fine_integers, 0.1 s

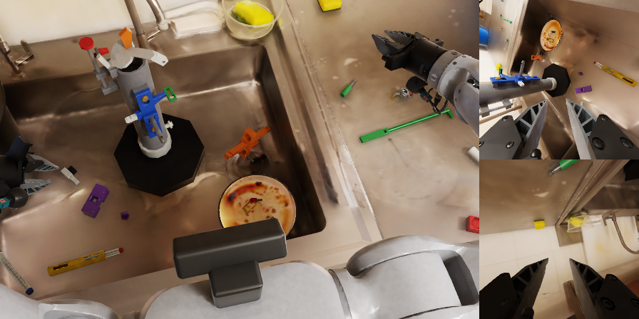R 524 -403 317, 87 39 -30, -32 92 25, 34. L 368 280 290, 28 -54 -79, -52 61 -60, 29. Camera -71 19 1115, 43 -9 -90, -21 -98 0
52395,-40260,31714,-1473,18964,4626,3358,36794,28012,29005,-9303,27278,-9730,2904

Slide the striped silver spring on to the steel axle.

48133,-45981,24669,-488,21317,5099,3266,36794,28004,29005,-9296,27283,-9742,2922
